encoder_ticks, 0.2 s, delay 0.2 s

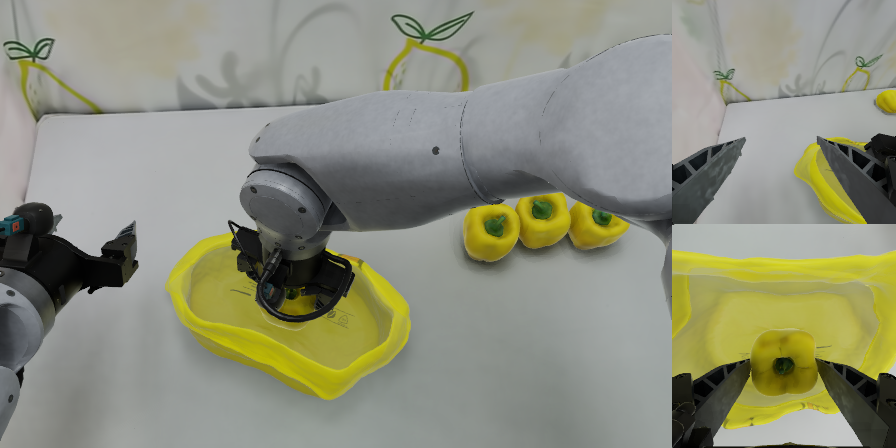R joints 7 -95 -43 -75 31 -1 47, 356 93 73, -9 11 -99, 44 89 6, 67. L joints 129 -35 -112 -130 -66 38 14, 398 295 195, 77 -14 -62, -16 -99 2, 83. Camera 86 51 833, 43 -2 -90, -5 -100 0
2124,968,1557,1198,2405,2035,2587,67,3521,1649,773,573,1303,2476,2213,83

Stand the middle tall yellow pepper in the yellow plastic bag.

2128,966,1559,1196,2409,2044,2593,82,3521,1649,773,573,1303,2476,2213,83
